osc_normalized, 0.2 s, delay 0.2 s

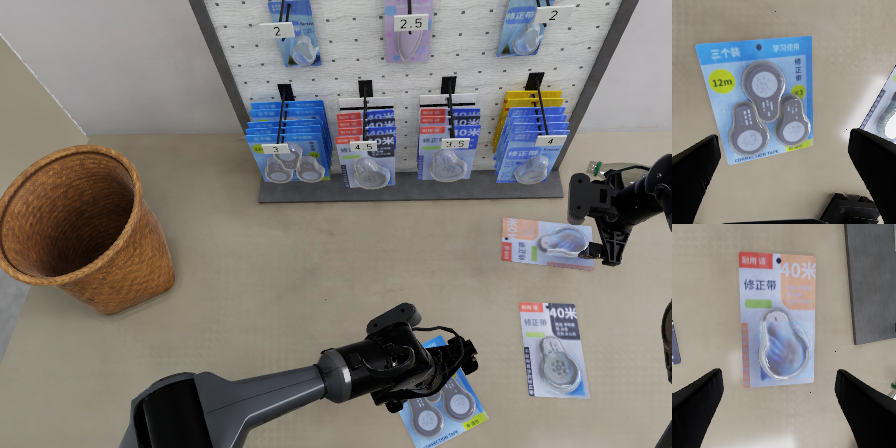R 455 -326 94, 17 21 -96, 98 -14 14, 88. L 180 -50 108, 11 -22 -97, 45 -86 25, 99. Camera 4 -2 927, 48 13 -87, 8 -99 -11

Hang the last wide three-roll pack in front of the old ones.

[0.000, 0.000, -0.003, -0.004, 0.003, -0.006, -0.75, 0.002, -0.003, 0.003, -0.002, -0.005, -0.002, -1.00]
